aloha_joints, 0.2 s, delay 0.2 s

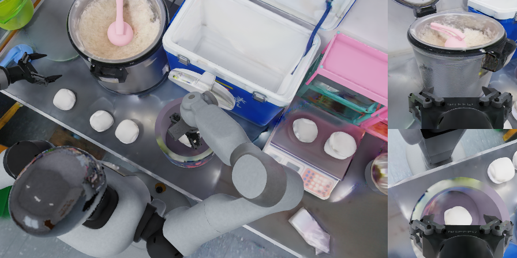R joints -106 -69 68 120 37 12 -44, 310 -70 216, -9 16 -98, 36 93 11, 102. L joints 143 -52 -113 -122 -53 35 51, 302 460 288, 75 -31 -58, -38 -92 1, 102. Camera 76 -245 1397, 23 12 -97, 48 -88 0
[2.489, -0.916, -1.981, -2.123, -0.931, 0.606, 0.897, 1.00, -1.855, -1.201, 1.188, 2.091, 0.640, 0.206, -0.772, 1.00]

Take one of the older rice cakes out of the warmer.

[2.489, -0.916, -1.981, -2.123, -0.931, 0.606, 0.897, 1.00, -1.861, -1.311, 1.246, 2.076, 0.405, 0.227, -0.772, 1.00]
